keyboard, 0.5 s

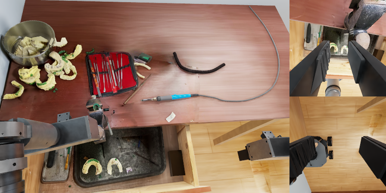R 390 567 80, 0 100 1, 100 0 5, 72. L -132 510 111, 5 98 20, 97 -10 24, 28. Camera 623, 8 90 42, 100 -9 0

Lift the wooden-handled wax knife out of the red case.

L> a38 r6 w126 i10 q5 l4 z4
